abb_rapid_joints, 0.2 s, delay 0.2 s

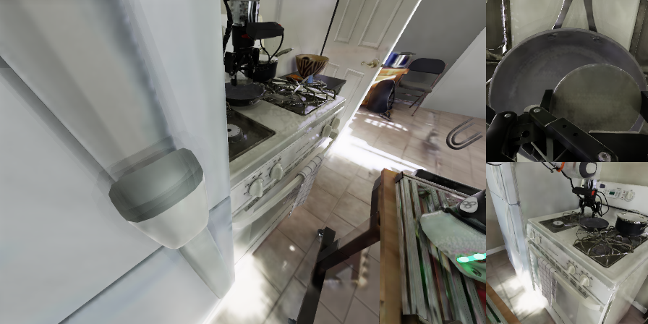R joints 4 39 -15 -72 8 110 -3, 734 -84 86, 1 -2 -100, 14 99 -2, 87. Camera 373 435 276, 40 -60 -70, -82 -57 2
MoveAbsJ [4.3,38.9,-15.2,-72.1,8.5,110.5,-3.3], vmax, fine, tool0;
g_MoveTo 86.8;

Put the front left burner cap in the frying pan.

MoveAbsJ [0.1,48.4,-14.3,-62.3,10.8,109.2,-4.9], vmax, fine, tool0;
g_MoveTo 46.4;
